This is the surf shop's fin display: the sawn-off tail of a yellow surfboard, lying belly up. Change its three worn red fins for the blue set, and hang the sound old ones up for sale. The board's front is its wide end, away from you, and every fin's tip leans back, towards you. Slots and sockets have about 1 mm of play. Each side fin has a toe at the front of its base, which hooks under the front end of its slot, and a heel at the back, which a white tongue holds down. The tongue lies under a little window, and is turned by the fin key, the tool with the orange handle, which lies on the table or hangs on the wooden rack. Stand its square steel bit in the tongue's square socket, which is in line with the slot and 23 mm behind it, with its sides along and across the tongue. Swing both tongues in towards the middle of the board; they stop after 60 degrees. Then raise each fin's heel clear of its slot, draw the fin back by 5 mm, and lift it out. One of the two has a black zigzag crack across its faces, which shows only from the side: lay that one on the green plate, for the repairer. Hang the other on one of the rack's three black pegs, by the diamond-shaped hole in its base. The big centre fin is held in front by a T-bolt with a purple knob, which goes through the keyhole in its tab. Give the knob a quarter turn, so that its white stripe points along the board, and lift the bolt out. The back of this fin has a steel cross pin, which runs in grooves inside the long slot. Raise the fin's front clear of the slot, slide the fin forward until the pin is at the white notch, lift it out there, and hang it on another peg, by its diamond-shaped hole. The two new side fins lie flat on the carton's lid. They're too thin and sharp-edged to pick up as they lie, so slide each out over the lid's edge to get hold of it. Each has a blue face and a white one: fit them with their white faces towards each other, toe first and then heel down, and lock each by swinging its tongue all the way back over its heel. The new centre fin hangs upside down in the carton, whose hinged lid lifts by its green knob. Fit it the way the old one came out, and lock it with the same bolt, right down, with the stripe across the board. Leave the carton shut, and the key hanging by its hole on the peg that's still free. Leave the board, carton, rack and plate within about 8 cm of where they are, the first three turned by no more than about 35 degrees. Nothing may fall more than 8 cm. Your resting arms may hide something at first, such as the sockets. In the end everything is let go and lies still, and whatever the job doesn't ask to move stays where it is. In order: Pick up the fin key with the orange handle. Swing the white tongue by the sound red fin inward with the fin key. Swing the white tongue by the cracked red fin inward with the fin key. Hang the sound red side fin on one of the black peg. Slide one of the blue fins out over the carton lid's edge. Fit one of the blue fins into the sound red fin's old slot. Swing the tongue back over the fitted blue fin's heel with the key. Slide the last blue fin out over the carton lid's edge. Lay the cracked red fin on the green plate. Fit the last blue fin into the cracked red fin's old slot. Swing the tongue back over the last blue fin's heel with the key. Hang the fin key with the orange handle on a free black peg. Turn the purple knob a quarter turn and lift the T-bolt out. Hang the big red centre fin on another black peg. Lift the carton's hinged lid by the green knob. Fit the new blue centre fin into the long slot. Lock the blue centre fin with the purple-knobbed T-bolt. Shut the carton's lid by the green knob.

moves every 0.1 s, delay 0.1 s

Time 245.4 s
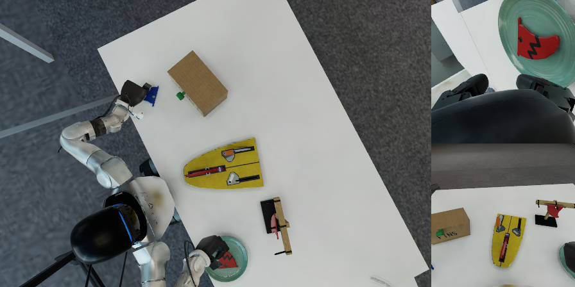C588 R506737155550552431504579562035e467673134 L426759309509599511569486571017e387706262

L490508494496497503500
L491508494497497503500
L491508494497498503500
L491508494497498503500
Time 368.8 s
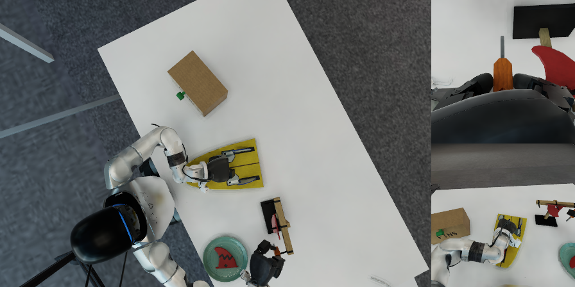C588 R554727165566574515479498598023e491699142 L505753235501600500598499480021e459717263

R503504502 L499500501500500500488
R501503502 L499500500500500500488
R500503502 L499501500500501501488
R500503502
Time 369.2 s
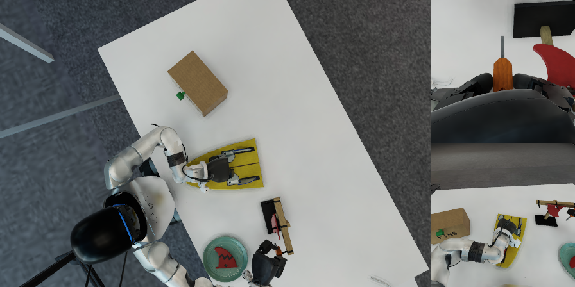C588 R555727165566574516479498598023e492700144 L505753235501600500598499480016e459717263

R500502502
R500502502
R499502503
R499502503
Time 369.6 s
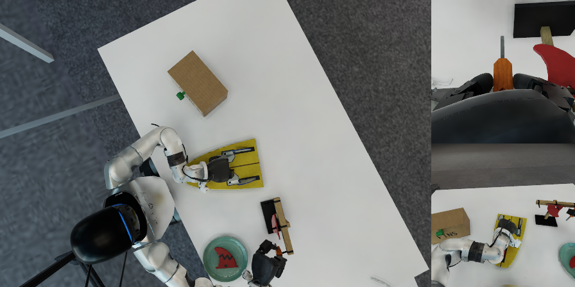C588 R555727165566574515479498598023e492700144 L505753235501600500598499479016e459717263

R500502502
R500502501
R500502501
R499503502
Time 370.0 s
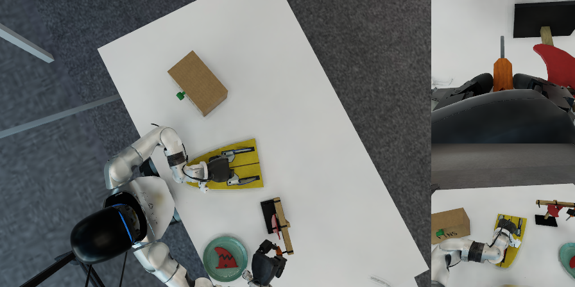C588 R555727165566574515479498598023e492700144 L505753235500600500598500479016e459717263

R499502502
R501503502499500504490
R502505502498502507490
R503506501497502507490
R503506502497501506490
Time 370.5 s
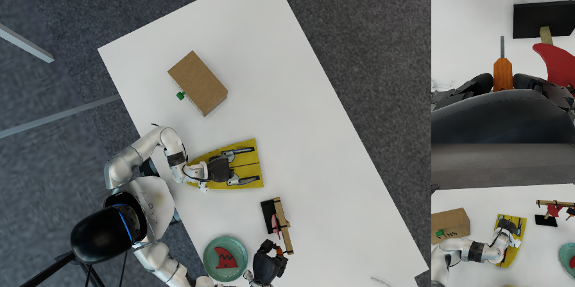C588 R556727165563576514480498598023e494699146 L505753235500600500598500479016e459717263

R504506502497500504490
R504506502498500503490
R502506501
R500505500
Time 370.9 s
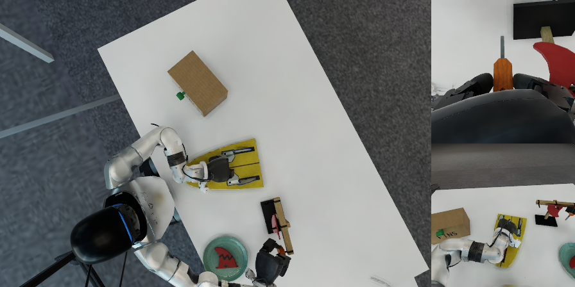C588 R558728166561578513482498598023e496699150 L505753235500600500598500479016e459717263

R499503501
R500503503
R500502503
R500502502
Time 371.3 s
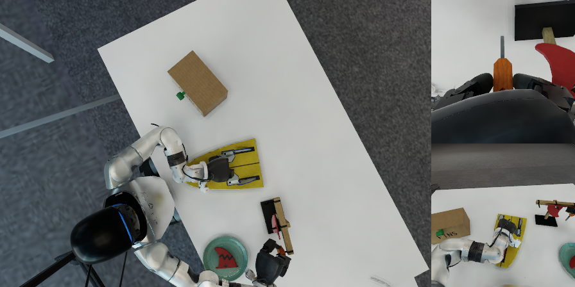C588 R558728165561579513483498598023e496699150 L505753235500600500598500479016e459717263

R499502502
R499502502
R499502502
R499503502
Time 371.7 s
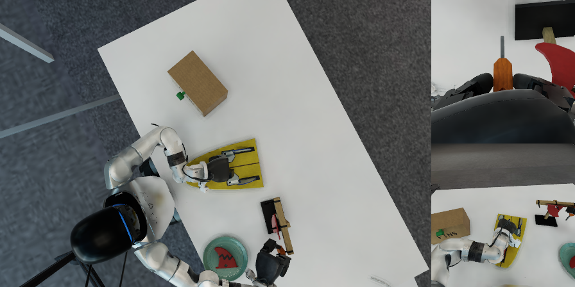C588 R558728165561579512482498598023e496699150 L505753235500600500598500479016e459717263

R499503502
R499503502
R499503502
R499502501499499501534
R499502501499499501534
R499503501499499501527
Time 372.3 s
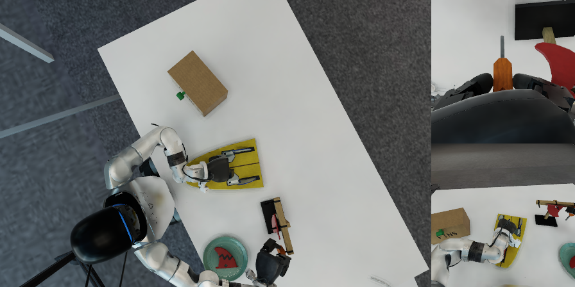C588 R558728165561578512482499598028e496699150 L505753235500600500598500479016e459717263

R499503502499499501517
R499503502499499501511
R499503502499499501508
R500503502498499501507
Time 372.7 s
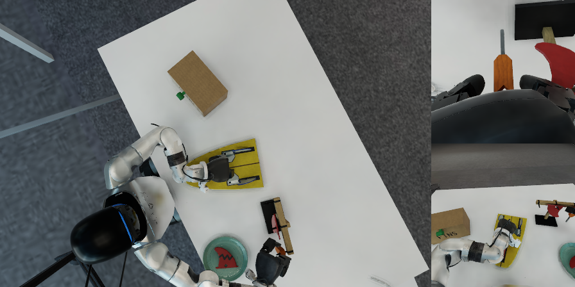C588 R558728165561578512482498598044e496699150 L505753235500600500598500479016e459717263

R500503502499499501506
R499503502498499501505
R499503502498498501505
R499502503498498501505
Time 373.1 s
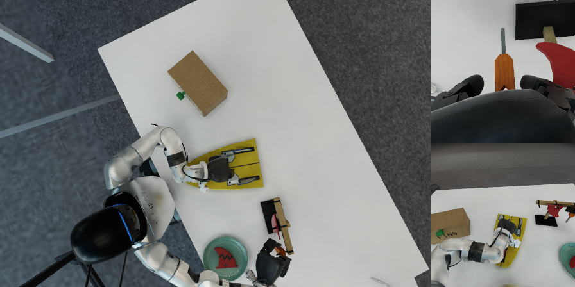C588 R558728165561578512482498598046e497698151 L505753235500600500598500479016e459717263

R499504502499499501505
R499504502498499501505
R499503502
R499504502
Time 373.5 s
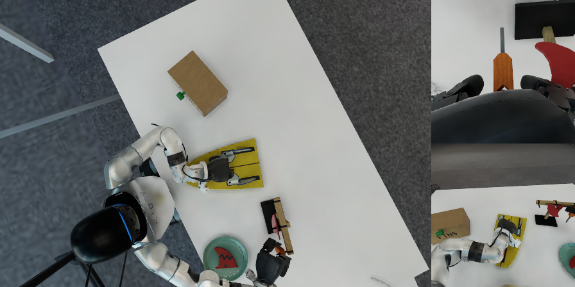C588 R558728165561578512482498598046e497698150 L505753235500600500598500479016e458716263

R499503502
R496499501 L500501500500515500490
R492495500 L501502500500530500490
R488489501 L500502498499541501490
R486487504 L499502495499544502490
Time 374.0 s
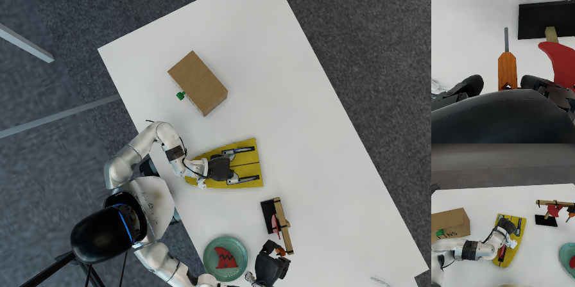C588 R557726164561578511483500599047e494697147 L506754236501600501591499459016e456714268

R484485507500498503500 L498502495499545502490
R482484509499499504500 L498502495498545502490
R482488518496500511500 L497502495498545503490
R481492526493501517500 L497502496498544503490
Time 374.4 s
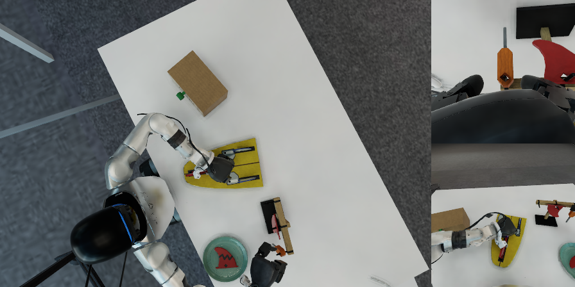C588 R552720164559580509484501599047e490694141 L506753236502600502557500418016e454707273

R481496531491502521496 L496501497498540503490
R480497531491502521500 L496499498498536503490
R480498531491502521500 L495495499498523503490
R480496530491502521500 L497492500498511502490
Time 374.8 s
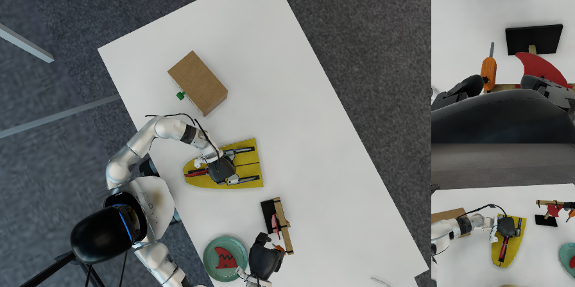C588 R546718173540591497487509599047e491691143 L506753235500600501514501401016e460701269

R480495530491502521495 L499490500498505501490
R480496529491502522495 L502489500499505500490
R480497529490502522494 L502492500499508500490
R480496528490502522500 L502495499499510500490
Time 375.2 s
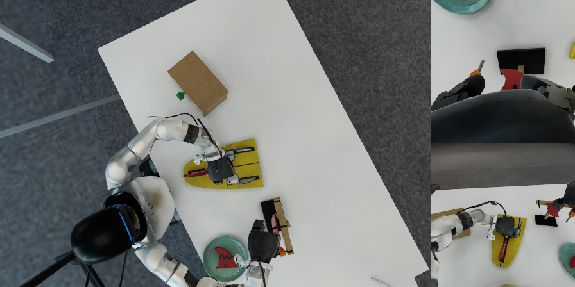C588 R540715183518597484488518598044e496689151 L505751234498600500504501400016e462699267

R481496528490503522495 L502496499499512500490
R482496528491504522500 L501496500499512500490
R482496528490504521500 L501497501498512500490
R482495528490504521500 L501498501499512500490
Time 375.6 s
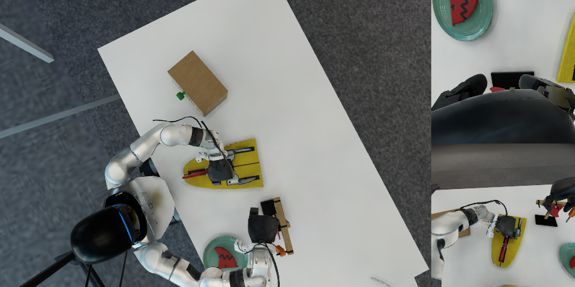C588 R534713192493596472487527595040e500686160 L505750234498600500488500401016e466698263

R482494528490504520500 L502498501499512500490
R483492528490504520500 L502498501499512500490
R489494518494503513500 L502498502499512500490
R496495509497502506500 L502498502500512499490
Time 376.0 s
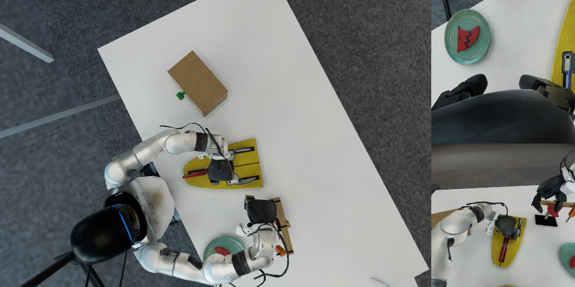C588 R528712201469587461484535592039e502685169 L505750234498600500472499404016e469698258

R500497501 L502497502500503499490
R500498502 L502496502500494499490
R499497503 L502495501499488499490
R500497503 L502495498497486499490
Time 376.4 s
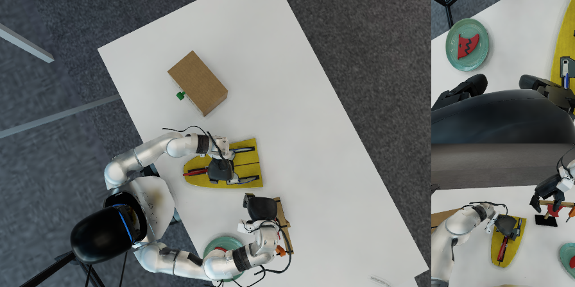C588 R528712201465585461485536592039e502686172 L505750235499600502469501405016e470698256

R500498503 L502492497497491500490
R499498503 L502490496497495500490
R499498503 L502487497
R499498503 L502484496497498499490
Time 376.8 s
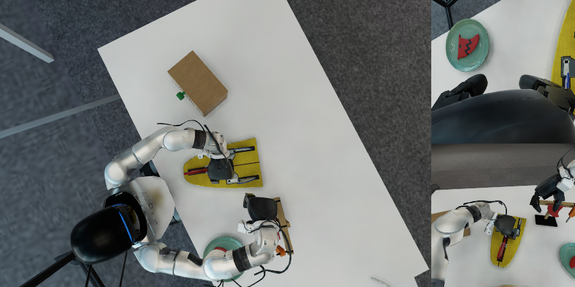C588 R528711201465585461485536592039e502686172 L505749235498600502478501402016e468697260

R500498503 L503487497
R500498503 L503491496
R500498503 L503494497
R499498503 L503495497
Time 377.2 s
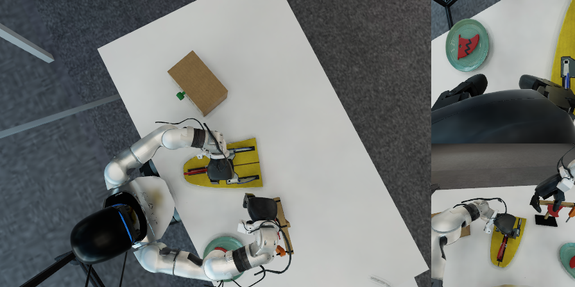C588 R528711201465585461485536592039e502685171 L504747235498600501479501402016e467695261

R499498503 L503495497
R500499503 L503495497
R500499502 L503495497
R500498502 L503495497
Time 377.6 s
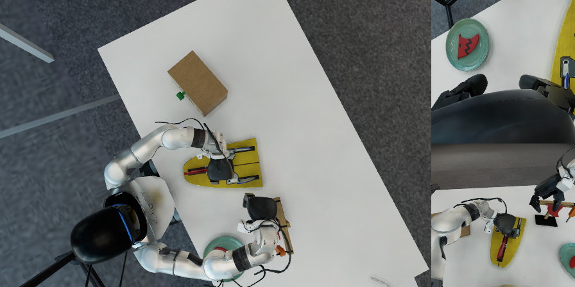C588 R527711202465585461484536592039e502685172 L504747235498600501478501402016e467695261

R500498501 L504495497
R500498501 L504495498
R500498502 L503496499
R500498502 L502496498
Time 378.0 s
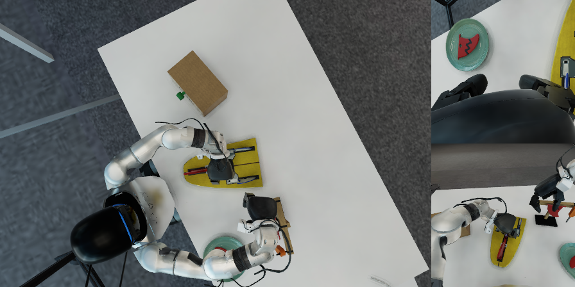C588 R527711202465585461484536592039e502685172 L505746235498600501479500402016e467695261

R500498502 L502497498
R500498502 L502497498
R500498502 L502497498
L502497498
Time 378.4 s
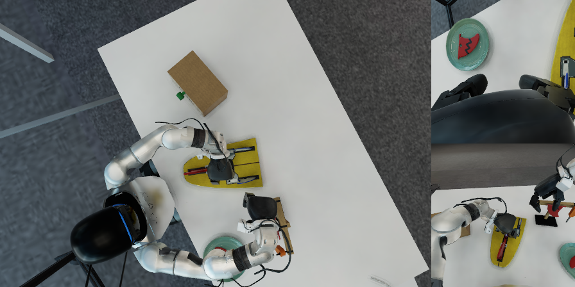C588 R528711202466585461484536592039e502685172 L505746235498600500479500402016e467695261

L502497498
L502497499
L502496499
L502497499
L502497499
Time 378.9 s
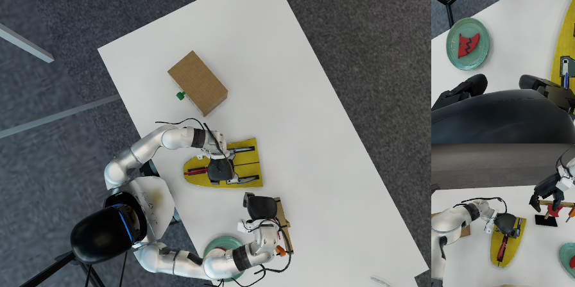C588 R527711202466585460484536592039e502685172 L505746234498600500479500402016e467695261

L502498499
L502498499
L502498499
L501498499
L501498499
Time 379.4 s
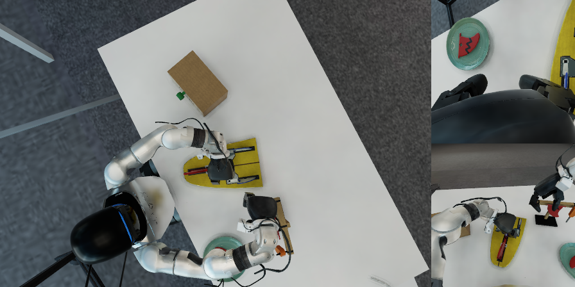C588 R527711202466585460484536592039e502685173 L505746235499600500479500402016e467695261

L501498499
L501498499
L501499499
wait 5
L500491499
L500484499
L497482502501496505490
L495486505502491510490
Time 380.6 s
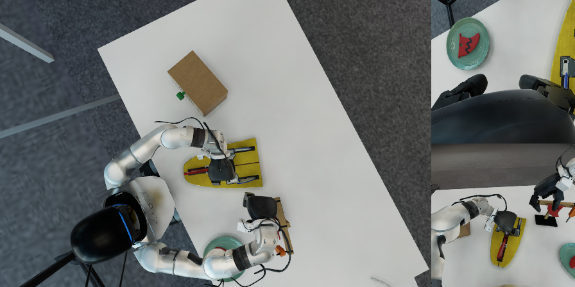C588 R527711202466585460484536592039e502685173 L506742234499600500480499402016e467693262

L494490508503486514490
L494492510504484516490
L493493510504483516490
L492495510504483517490
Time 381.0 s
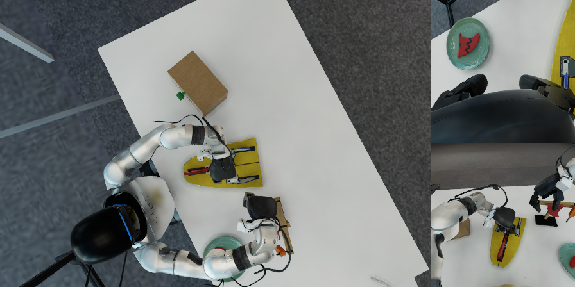C588 R527711202466585460484536592039e502685173 L504739237483599503495502400016e467691262

L492495508503483516490
L493496509504483516490
L493497509504483516490
L493498509504483517490
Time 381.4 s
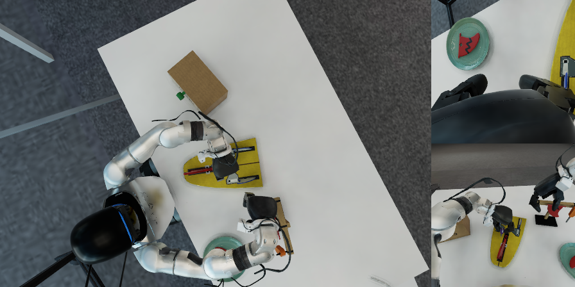C588 R527711202466585460484536592039e502685173 L502738240465593503515508401016e466691263

L493499510503483517490
L493500510503482516490
L494501510504482516490
L493502511505482517490
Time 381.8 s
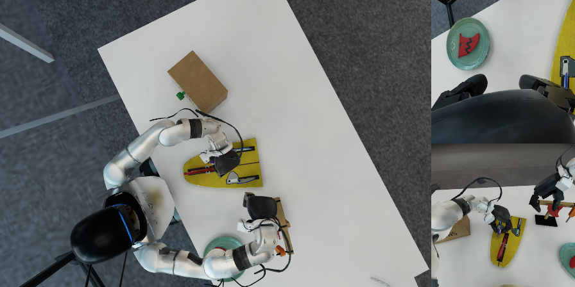C588 R527711202466585460484536592039e502685173 L499737243447585497531517407016e465690264

L493503510505483516490
L493503511505483516490
R490504511504500499500 L494504510504485515490
R480507522508500498500 L495504509503486513490
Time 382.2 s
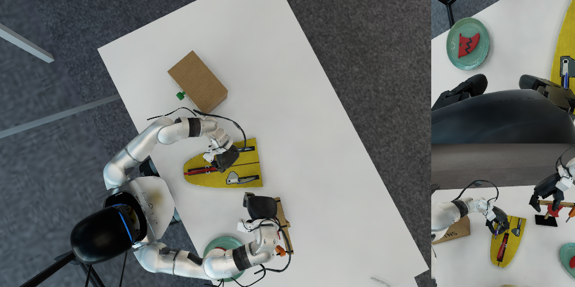C588 R527711203466586462484535592039e502685172 L497738246433573490544529415016e464690266

R473510527508499497500 L495504508503487511490
R472516530508499498500e496496484 L494505508504488511490
R473520529508500498500e497499489 L494506509504488512490
R475522526508501498500 L495506509503488512490
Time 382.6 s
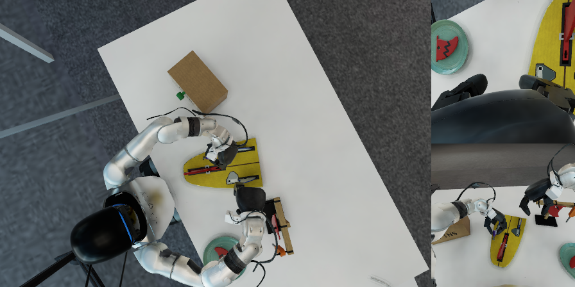C588 R519714212469590471484525595039e501684164 L496739248426564482551538423016e464690266

R476522526509500497500 L495507509503488512490
R478525525508500498500 L494507508504488512490
R479526524508501498500 L494507508504488511490
R480527524508501498500 L494508509504488511490
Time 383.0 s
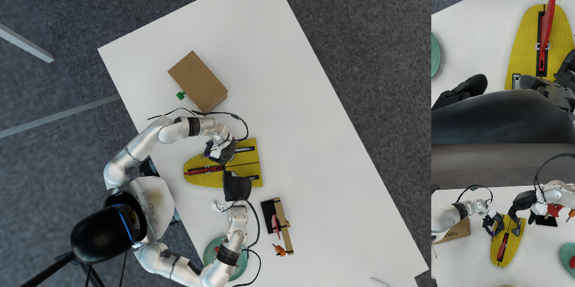C588 R510721221470593480484516597039e501685163 L494741250421555474556548432016e464692266

R480529523508501497500 L494509509503488512490
R481529522508500497500 L494509509504488512490
R481530521508500497500 L494509509504489512490
R483529520508500497500 L494509509504489511490
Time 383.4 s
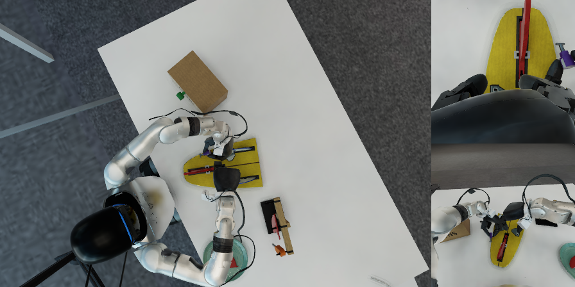C588 R502731229472595489485507599039e502690166 L493743252418546464557557441016e464694266

R486527518507501497500 L495509508503490510490
R490520514506501497500 L496507507503492508490
R495511507504500498500 L497510506502495505490
R498505502 L497513505502497503490
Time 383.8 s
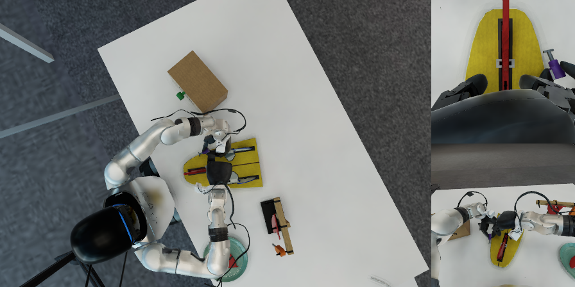C588 R497739235473596495485501599039e503695170 L492746253418538457557564449016e464696265

R499502501 L497514504
R500501500 L498513503
L498511504
L497510504
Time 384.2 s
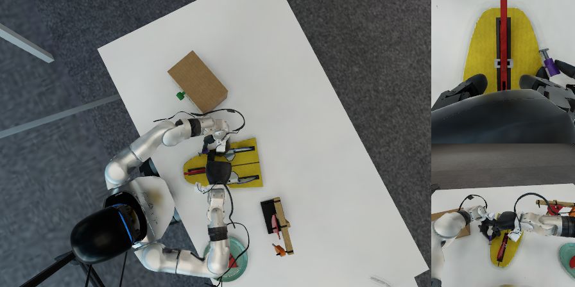C588 R497740235474596496485501599039e503696170 L491750253419537455557565450016e465700264

L496512504
L495514504
L494516503
L493518503503499502490
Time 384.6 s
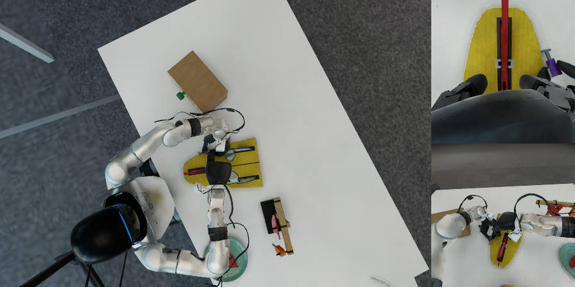C588 R497740235474596496485501599039e503696170 L491750254418537456557563447016e465701264

L493517503503499502490
L494517503504498503490
L494516503504498503490
L494516503504498503490
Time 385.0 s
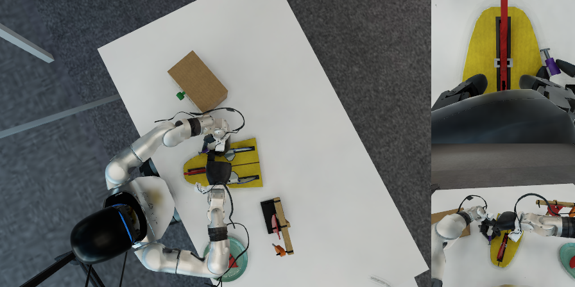C588 R497740235474597496485500599039e503696170 L491750254418538457557562447016e465701264

L494516503503497503490
L494516503503497503490
L494516502504497503490
L494516502504497502490
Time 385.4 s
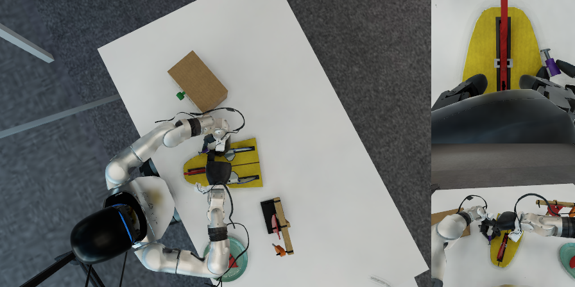C588 R497740235474597497485500599039e503696170 L491750254418538457557562446016e465702264

L494517502504497503490
L494516503504498503490
L494516503504498503490
L493516502503497502490
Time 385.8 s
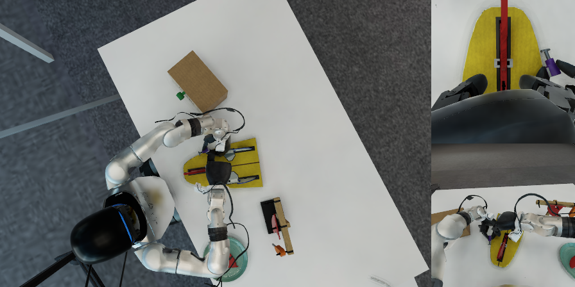C588 R497740235474597497485500599039e503696170 L491750254418538457557563446016e465702264

L494516502503497502490
L494517502503497503490
L494516503504498503490
L494516502504497503490
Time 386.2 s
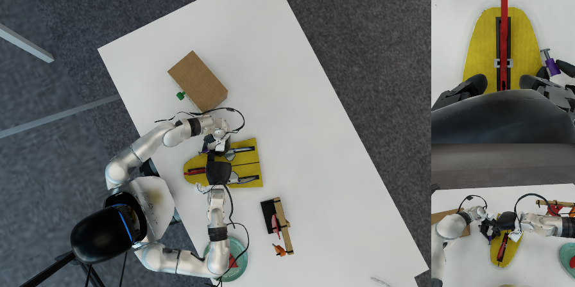C588 R497740235474597497485500599039e503696170 L491750254418538457557562446016e465702264

L494516502504497503490
L494516502504497503490
L494516503504497503490
L494516503504497503490
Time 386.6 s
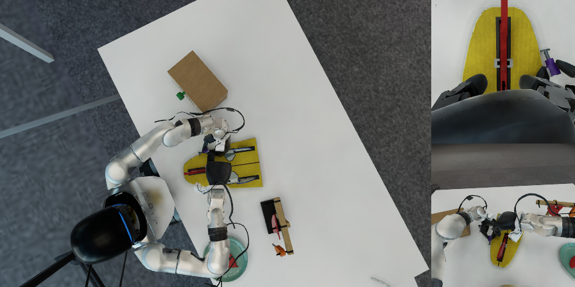C588 R497740235474597497485500599039e503697170 L491750254418538457557562446016e465702264

R498507500 L494516502504498503490
R496514500 L494516502504497503490
R494519500 L494516503504497503490
R493521499 L494516503504497503490
R494520499 L493516503504498503490
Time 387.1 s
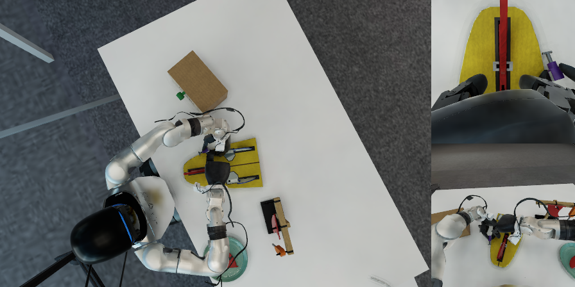C588 R496744235474596497485499599039e503699170 L491750254418538457557562446016e465702264

R495517499 L493516503504498503490
R496514499 L494516503504497503490
R498510499 L494516503504497503490
R498509499 L494516503504497503490
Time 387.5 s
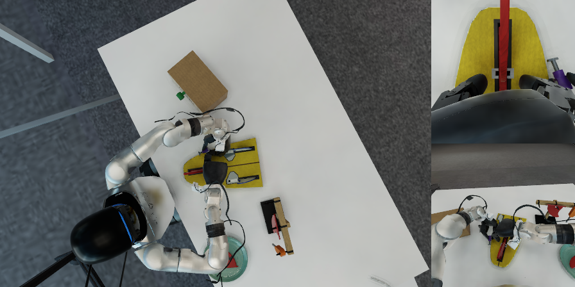C588 R494749235474597497485499599039e502702171 L491750254418538457557562446016e465702264

R497509500 L493516503504498503490
R497510500 L494516503504498503490
R497510499 L494516503504498503490
R498510499 L494516503504497503490
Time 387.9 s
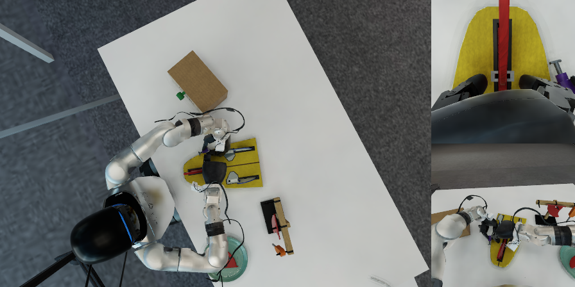C588 R494751235474597497485499599039e502703171 L491750254418538457557562446016e465702264

R498507499 L493516502503497503490
R499505499 L493516502503497503490
R499503499499500500463 L494516502504497503490
R499503499499500500463 L494516502504497503490
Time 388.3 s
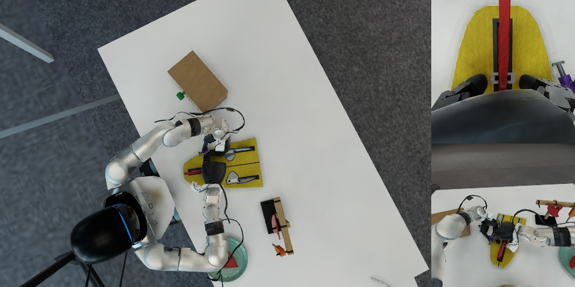C588 R493753235474597497485499599033e502704171 L491750254418538457557562446016e465702264

R499503499499500500475 L493516503504497503490
R499503499499500500493 L493516503504498503490
R499502499 L494516502504498503490
R499502499 L494516503504498503490
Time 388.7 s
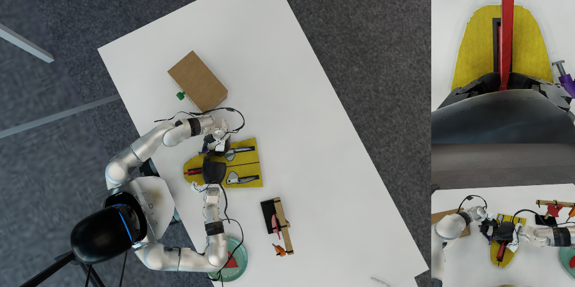C588 R493753235474597497485499599006e502704171 L491750254418538457557562447016e465701264

R499503499 L494516503504498503490
R498502499 L493516503503497503490
R499502499 L493516502503497503490
R499502499 L493516502503497503490
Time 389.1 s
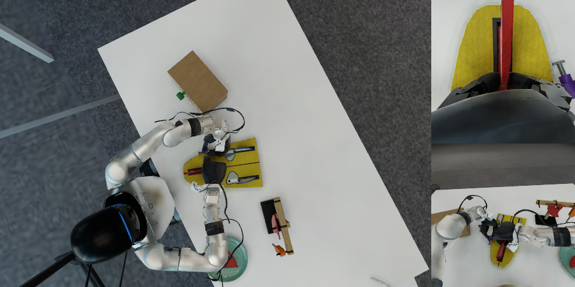C588 R493753235474597497486499599006e502704171 L491750254418538457557562446016e465702264

R498503499 L494516502504497503490
R498503499 L494516503504498503490
R498502499 L493516503504498503490
R498502499 L493516503504498503490
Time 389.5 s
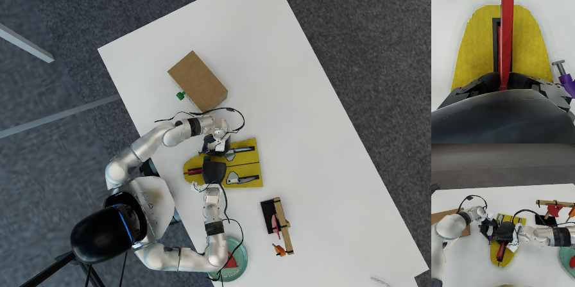C588 R493753235474597498486499599006e502704171 L491750254418538457557562446016e465701264

R498503499 L493516502503497503490
R499502499 L493516503504497504490
R499502499 L494516502504497504490
R498502499 L494516503504497504490
